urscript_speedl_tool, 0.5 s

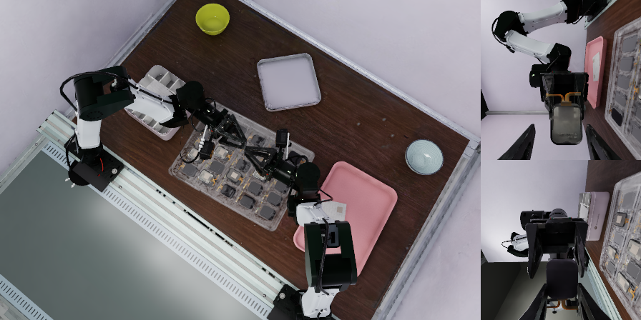R 24 1012 319, -86 1 52, 1 100 -1, 33. L 4 1006 345, 76 0 -65, 1 100 1, 56. Camera 1175, 0 96 28, 100 0 0

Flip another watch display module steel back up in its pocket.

speedl(in_tool([-0.001, 0.000, 0.001, 0.00, 0.00, 0.00]), a=5) # right
rq_move(194) # right
speedl(in_tool([0.000, 0.002, 0.001, 0.00, 0.00, 0.00]), a=5) # left
rq_move(102) # left
